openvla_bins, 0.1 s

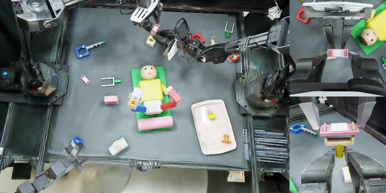R 46 -252 873, -83 -46 32, 54 -80 24, 11. L 36 -272 829, 22 39 89, -52 82 -23, 46. Camera 909, 1 -28 -96

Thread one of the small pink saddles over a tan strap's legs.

128 128 128 128 128 128 0 128 129 130 128 128 128 0
